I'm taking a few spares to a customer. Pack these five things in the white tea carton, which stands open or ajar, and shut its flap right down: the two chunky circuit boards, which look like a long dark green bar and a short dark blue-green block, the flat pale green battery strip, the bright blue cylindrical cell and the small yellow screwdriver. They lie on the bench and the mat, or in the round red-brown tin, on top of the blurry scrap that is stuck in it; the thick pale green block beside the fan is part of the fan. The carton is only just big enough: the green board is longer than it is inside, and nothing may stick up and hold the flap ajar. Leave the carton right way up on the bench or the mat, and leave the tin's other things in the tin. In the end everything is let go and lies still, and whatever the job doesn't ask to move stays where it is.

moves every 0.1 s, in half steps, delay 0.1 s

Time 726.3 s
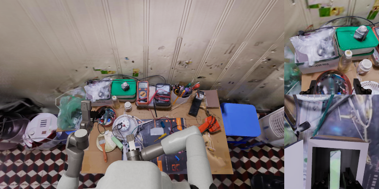C564 R487814287498599512598500521027e559719300 L431755353510556582599498489071e406747226

R499448502
R503440506501498503500
R519460512504476505507
R536482517506456505507
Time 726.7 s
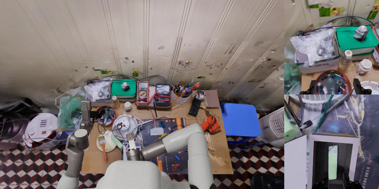C564 R488806286498599512598499521027e561716301 L431755353510556582599498489071e406747226

R563498521507442504505
R574500527507432504500e576422510
R586498529508430502500e586418499
R591496533510430503500
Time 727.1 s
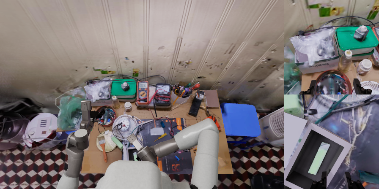C564 R498804290486598513576502565034e575703303 L431755353510556582599498489071e406747226

R582496529507444504500
R570494525506456501500e579460464
R560492520503450504500e577468456
R555492515499444506500
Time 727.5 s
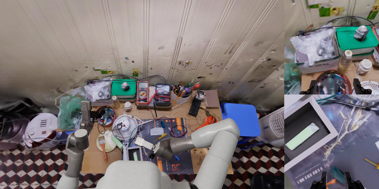C564 R513804295477597510541500591034e591691299 L431755353510556582599498489071e406747226

R566492525501438507500
R573490533503434508500e550450460
R580490537504436505500e551466454
R576490532503440506500
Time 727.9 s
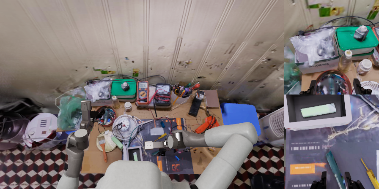C564 R523802297469595498498502600034e600682293 L431755353510556582599498489071e406747226

R554492526502456505500
R540494523502474501500e521502477
R519496512502488501500e520512479
R502498505
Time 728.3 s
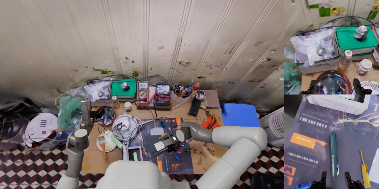C564 R534801302469594487463500593034e605679288 L431755353510556582599498489071e406747226

hold
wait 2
R493510501500498500500
R489522499500496500500
R485546494500492500500e487548511
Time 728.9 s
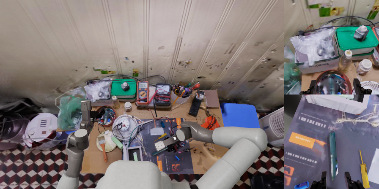C564 R534802302468594488462500593034e605681287 L431755353510556582599498489071e406747226

R480564492500490500500e483566511
R481570485
R482564486
R488548489e490550497
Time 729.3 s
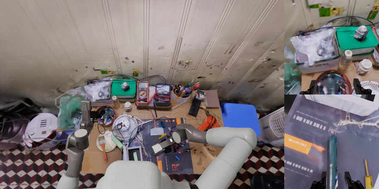C564 R531812301469594487458499591034e602689290 L431755353510556582599498489071e406747226

R491534491e500546487
R496520495
R499510497
R500504500500500500476
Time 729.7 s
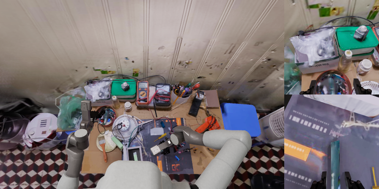C564 R529820300469594486458499591034e600697289 L431755353510556582599498489071e406747226

R500502500500500500476
R499502502500500500485e505510491
R499500502500500500493e505510491
R502500501500500500493
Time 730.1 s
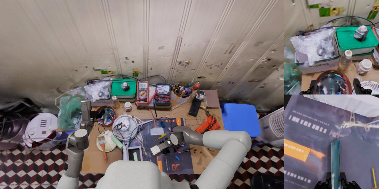C564 R528820300468594486458499591017e600698289 L431755353510556582599498489071e406747226

R503500499500500500493
hold
hold
hold
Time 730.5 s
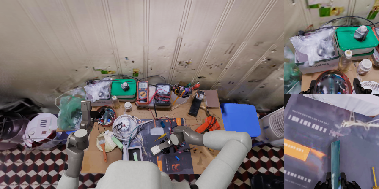C564 R529820300468594486458499591017e601698289 L431755353510556582599498489071e406747226

hold
R500482500
R500462500
R479438501500486500490
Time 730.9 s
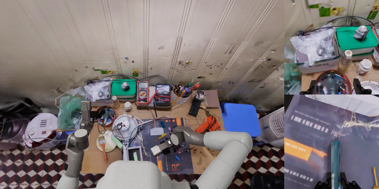C564 R529818299469594485458500591017e601697288 L431755353510556582599498489071e406747226

R460424495502472501490
R429424490504456502490
R410432483502446501490e448490549
R384456476501438503490e412510567
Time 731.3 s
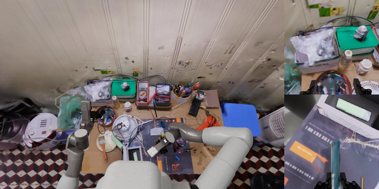C564 R521805296474594478438501579017e597692293 L431755353510556582599498489071e406747226

R370480469501434503490
R372504465502434501490
R375514467502436501490
R409518476500454500490
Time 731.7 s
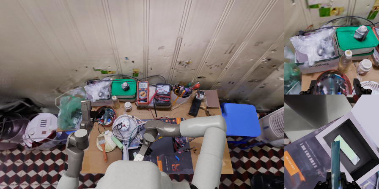C564 R497802290486594469409501542017e576695305 L431755353510556582599498489071e406747226

R438516484499472502490e427528507
R473510495500488500490e471520499
R488502496
hold
